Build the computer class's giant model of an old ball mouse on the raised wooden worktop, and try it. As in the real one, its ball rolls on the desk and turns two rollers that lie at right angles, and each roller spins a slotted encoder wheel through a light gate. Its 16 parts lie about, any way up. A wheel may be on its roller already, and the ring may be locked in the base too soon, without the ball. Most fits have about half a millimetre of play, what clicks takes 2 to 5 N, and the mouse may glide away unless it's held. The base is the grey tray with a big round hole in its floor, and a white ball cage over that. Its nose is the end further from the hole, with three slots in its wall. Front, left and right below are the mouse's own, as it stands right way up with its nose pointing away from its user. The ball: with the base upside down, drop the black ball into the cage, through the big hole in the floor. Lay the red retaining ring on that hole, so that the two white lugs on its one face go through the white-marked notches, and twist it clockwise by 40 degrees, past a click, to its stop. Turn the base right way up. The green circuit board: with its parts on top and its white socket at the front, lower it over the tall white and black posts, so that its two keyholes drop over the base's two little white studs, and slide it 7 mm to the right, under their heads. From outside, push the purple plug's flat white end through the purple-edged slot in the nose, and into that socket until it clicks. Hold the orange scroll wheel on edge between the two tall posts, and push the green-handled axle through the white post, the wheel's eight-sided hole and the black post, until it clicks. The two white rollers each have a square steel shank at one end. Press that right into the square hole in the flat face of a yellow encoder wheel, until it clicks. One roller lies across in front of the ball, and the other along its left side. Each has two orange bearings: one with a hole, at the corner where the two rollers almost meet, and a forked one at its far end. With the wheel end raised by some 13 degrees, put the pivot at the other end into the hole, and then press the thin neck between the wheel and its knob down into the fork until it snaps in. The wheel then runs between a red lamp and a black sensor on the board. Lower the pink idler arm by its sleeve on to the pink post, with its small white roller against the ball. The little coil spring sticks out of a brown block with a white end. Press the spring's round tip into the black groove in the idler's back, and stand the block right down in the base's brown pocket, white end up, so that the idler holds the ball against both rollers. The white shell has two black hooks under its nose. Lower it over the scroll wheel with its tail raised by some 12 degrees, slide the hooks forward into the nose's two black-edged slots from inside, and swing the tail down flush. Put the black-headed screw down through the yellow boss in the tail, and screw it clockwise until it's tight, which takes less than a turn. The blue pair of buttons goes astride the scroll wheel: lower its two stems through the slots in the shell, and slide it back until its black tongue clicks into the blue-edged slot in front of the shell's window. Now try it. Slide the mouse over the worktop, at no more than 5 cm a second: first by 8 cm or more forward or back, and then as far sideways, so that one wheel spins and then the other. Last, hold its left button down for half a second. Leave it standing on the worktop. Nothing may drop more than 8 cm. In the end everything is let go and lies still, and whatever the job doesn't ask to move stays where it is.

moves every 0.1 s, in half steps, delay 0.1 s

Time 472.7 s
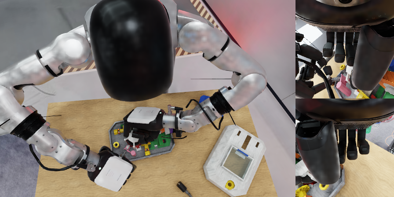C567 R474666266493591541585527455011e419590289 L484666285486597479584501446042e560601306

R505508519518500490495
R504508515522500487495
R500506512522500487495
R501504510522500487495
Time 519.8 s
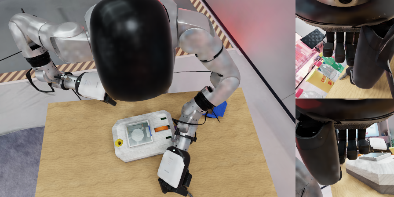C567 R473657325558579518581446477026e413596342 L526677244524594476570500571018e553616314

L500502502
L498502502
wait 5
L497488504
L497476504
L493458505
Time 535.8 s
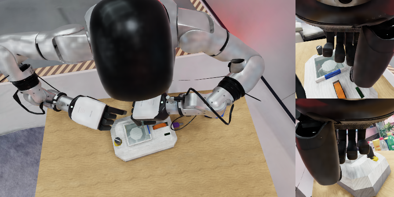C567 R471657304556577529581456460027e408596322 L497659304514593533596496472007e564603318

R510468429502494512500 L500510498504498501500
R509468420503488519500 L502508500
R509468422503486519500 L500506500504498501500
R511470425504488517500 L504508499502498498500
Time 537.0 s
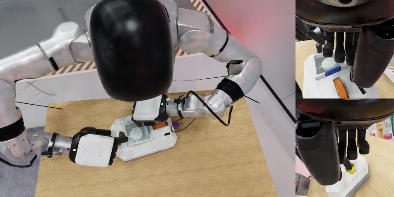C567 R469654284518582555597494478027e422582289 L497661304514593532595496470007e563605318

R517486452494492497500 L506512499505494497500
R520480444491492495500 L506512501505494497500
R525470439485496492500 L506512501505494497500
R525464437481498489500 L506512501505494497500
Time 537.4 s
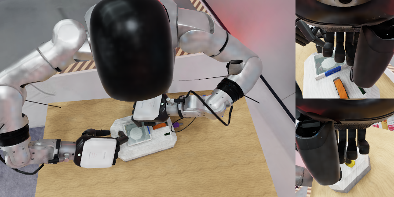C567 R468658285509578561599501484027e422590289 L497661304514594532595496470007e563605318

R524468447486500488500 L506512501505494497500
R518474456490502488500 L506512501505494497500
R515478464491502491500 L506512501505494497500
R513480465493502491500 L506512501505494497500
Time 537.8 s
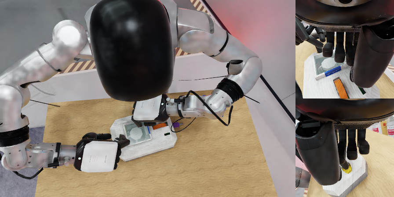C567 R469656282510581558599499485027e422591290 L497661304514594532595496470007e563605318

R510484473495502493500 L506512499505494497500
R504492482 L508512499505494495500
R501496490 L506512501505494497500
R499498494 L506512501505494497500
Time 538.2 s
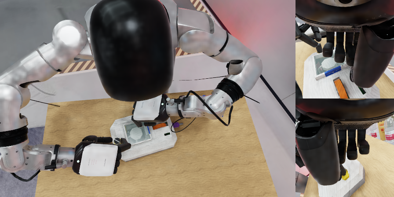C567 R471654279513582555598496483027e422591290 L497661304514594532595496470007e563605318

R499500496 L506512499505494497500
L506512501505494497500
L506512501505494495500
L506512499505494495500
R499502504500516500500 L506512501505494497500
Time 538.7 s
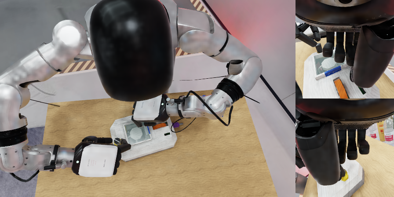C567 R471653278513583555598496483027e421591291 L497661304514594532595496470007e563605318

R501504506502530500500 L506512499503494496500
R505506507502542498500 L506512499503494496500
R515508510502542498500 L508512501505494497500
R509518507502534498500 L508512499505494497500
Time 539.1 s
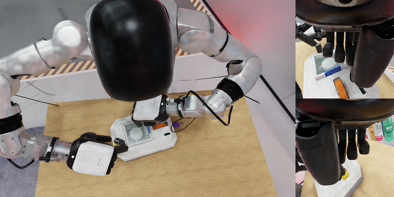C567 R470654279523583552594496465027e416587296 L497661304514594532595496470007e563605318

R509524505500524500500 L506512501505494497500
R505534507500510500500 L508512501505494495500
R501540506 L508512501505494495500
R497532508502498502493 L506512501505494495500
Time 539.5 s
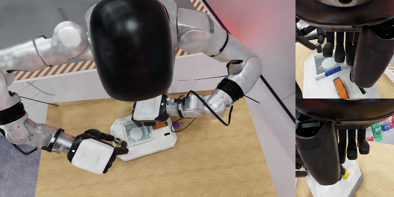C567 R472657279531582548588494452027e414586299 L497661304514594532595496470007e563605318

R495520507502498502493 L506512501505494497500
R497508508 L506512499503494496500
R498506512 L508512499503494496500
R498506514 L508512501505496497500
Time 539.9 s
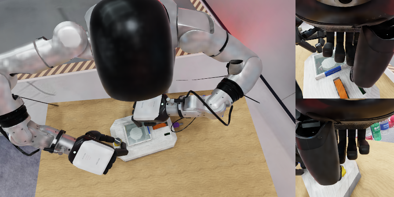C567 R471659278531582547587495452024e415587298 L497661304514594532596496471007e563605318

R498506512 L508512501505496495500
R499506510502498500490 L508512501505494495500
R501504506500498500490 L506512501505494495500
R499502504 L506512499505494497500
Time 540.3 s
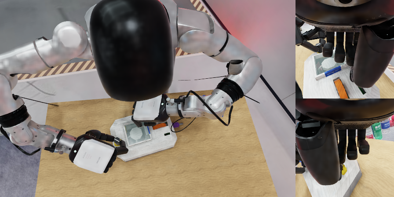C567 R471660279530582548588495453018e415587297 L497661304514594532595496470007e563605318

R499502504 L508512501505494497500
L508512499505494497500
L508512499505494495500
R500502502502500502488 L508512501505496495500
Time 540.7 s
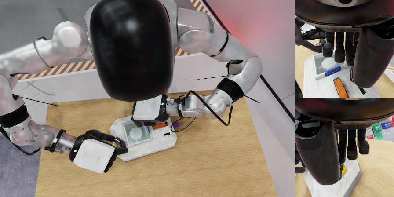C567 R471660279530582548588495453018e415587297 L497661304514594532595496471007e563605318

R500502502502500500488 L506512501505496495500
R500502502502500500488 L508512499503494494500
L508512499505494497500
L508512499505494497500
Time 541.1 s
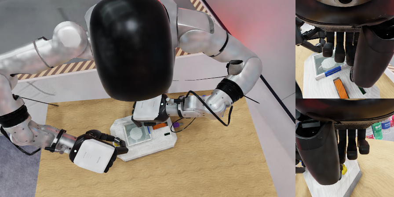C567 R471660279530582548588495453018e415587298 L497661304514594532595496470007e563605318

R497502504502514502490 L508512501505494497500
R497504504502530502490 L508512501503494494500
R495504503502540502490 L508512499503494494500
R498504502500542502490 L508512499503496494500
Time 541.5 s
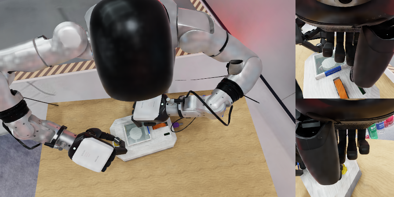C567 R471660279535582545583496444018e414586300 L497661304514594533596496471007e563605318

R498504502500542502490 L508512499505496495500
R498506502500542502490 L508512501505496497500
R498504502502542502490 L508512501505494497500
R498504502502542502490 L508512499505494497500
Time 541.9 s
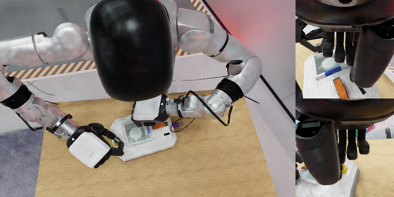C567 R471660279545582535566495425018e412582303 L497661304514594532595496470007e563605318

R496504501502542502490 L508512499503494494500
R495504503500544502490 L508512499505496495500
R496504501500544502490 L508512499503496494500
R496504501499544504490 L508512501505494495500
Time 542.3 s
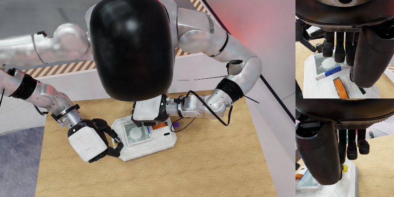C567 R471660279553582523545496411019e411582304 L497661304514594532595496470007e563605318

R496504501499538504490 L508512499505494497500
R496502501499534504490 L508512499505494497500
R497502504500520502490 L508512499505494497500
R500500502498508502490 L508512499503494494500
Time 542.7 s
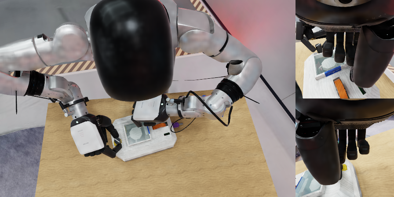C567 R471660279556582511523497403019e412586302 L497661304514594533595496470007e563605318

R502498502 L508512499503494494500
R502496502 L508512499503494494500
R502496500498498500514 L508512499505494497500
L508512499505494497500
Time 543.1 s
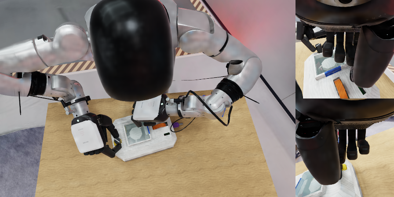C567 R471660279556582509520497402019e413587301 L497661304514594532595496470007e563605318

L508512499505494497500
R502496500496498499492 L508512499505494495500
R502494498496498499492 L508512499505494495500
R502494498 L508512499505494495500
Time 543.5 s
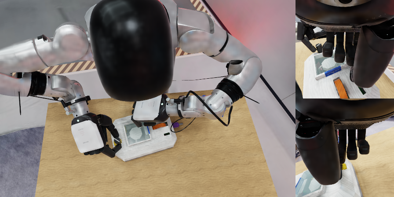C567 R471661279556582509520497402020e413587301 L497661304514594532595496470007e563605318

R502496498 L510512499503494494500
R502496498 L510512499503494494500
L508512499503494494500
R502496498498500500514 L508512499505494497500
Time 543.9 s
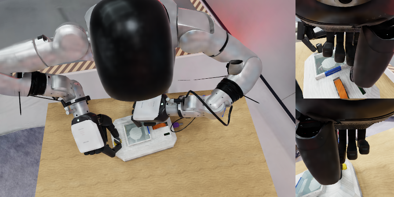C567 R471661279556582509521496402019e413587301 L497661304514594532595496471007e563605318

R502498498498500500514 L510512499505494497500
R500498498500500500506 L508512499505494497500
L508512499505496495500
L508512499503496494500
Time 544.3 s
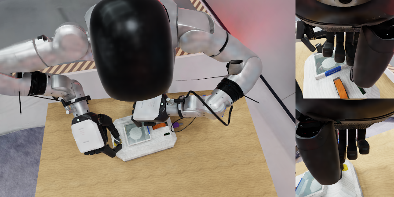C567 R471660279556582509521496402021e413587301 L497661304514594533596496471007e563605318

L508512501505494495500
R500502502500500500518 L508512499503494494500
R500502500500500500518 L508512499505494495500
R500502502500500500511 L508512499505494497500
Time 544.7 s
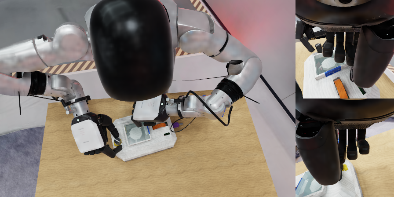C567 R471660279556582509521496402031e413587302 L497661304514594532595496470007e563605318

R500502502500500500505 L508512501505494497500
R500500502500500500505 L508512499505494495500
R500500502500500500505 L508512499503494494500
R500488502502496500500 L510512501505494495500
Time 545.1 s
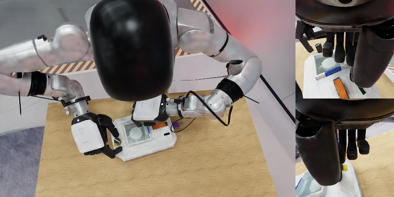C567 R471660279556582508521495402034e413586302 L497661304514594533595496470007e563605318

R500476502500494500500 L508512499503494494500
R502466500500492498500 L510512499505494497500
R508462501498490498500 L510512499505496497500
R510472499498492498500 L508512499505496497500
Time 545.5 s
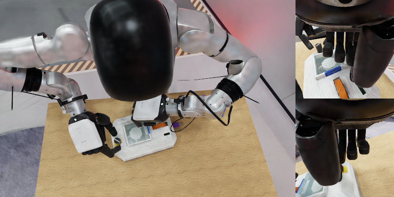C567 R470657279555583511524496403034e411583304 L497661304514594533596496471007e563605318

R508484499 L508512501503496494500
R508494499 L510512501503494494500
R502496498 L508512499503494494500
R503496496 L508512499505494495500
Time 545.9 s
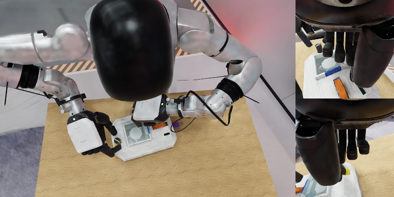C567 R471655280555583512526496404034e411581306 L497661304514594532596496471007e563605318

R503496496 L510512501505496495500
R502496498 L510512501505496495500
R500498498 L510512499503496494500
L510512499503496494500
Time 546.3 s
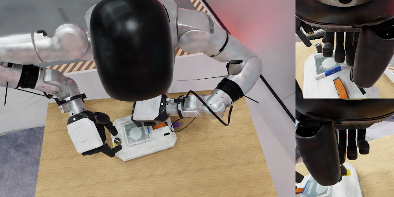C567 R471654279556582512526496404034e411581306 L497661304514594532596496471007e563605318

L508512499505496495500
L508512499505496495500
L510512501505494495500
L510512499503494494500
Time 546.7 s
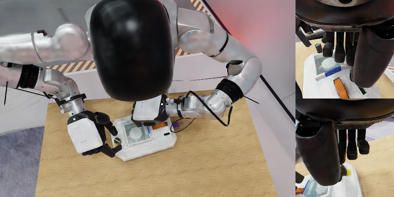C567 R471654279556582511526496404034e411580306 L497661304514594532595496470007e563605318

L510512499503494494500
L510512499503494494500
L510512499505494497500
Re500498500 L508512499505494497500
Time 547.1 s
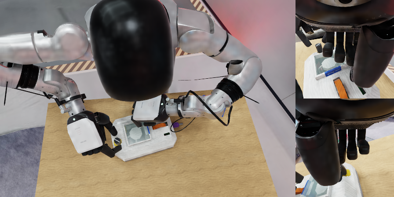C567 R471654279555582511526496404034e411580306 L497661304514594532596496471007e563605318

R500502498e500498502 L510512501505496495500
R499502496502498500500e499498504 L510512499503496494500
R494506497e497496506 L508512501503496494500
R490508497506496501500e497494508 L508512499503496494500
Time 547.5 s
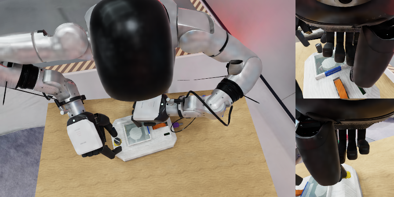C567 R471654278555582511527495404034e411580306 L497661304514594533596496471007e563605318

R491510493506496501500e497496510 L510512499503496494500
R488508488506496501500e496496514 L510512499505494495500
R488508488506494499500e496498514 L510512499505494495500
R483510490508494499500e496498518 L508512501505494495500
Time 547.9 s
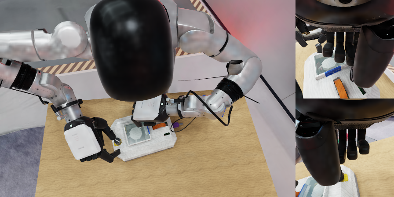C567 R470654275555582514529496404034e410579308 L497661304514594532595496470006e563605318

R486506488508494499500e496502518 L510512499503494494500
R486504488508494497500e493504521 L510512499503494494500
R485504490510492497500e493506521 L510512499505496495500
R485500492511490495500e493512523 L510512501505496495500
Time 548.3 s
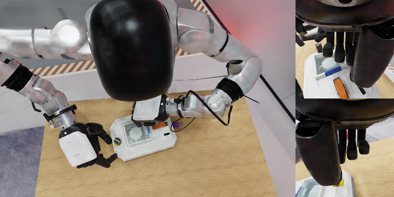C567 R467654272556581518533498406035e409580312 L497661304514594532596496471006e563605318

R487498494511490495500e495514523 L510512501505496497500
R490494497509488493500e495520523 L510512499505494495500
R494494499509486491500e495526520 L508512499505494495500
R495492503509484491500e497530520 L508512501505494495500
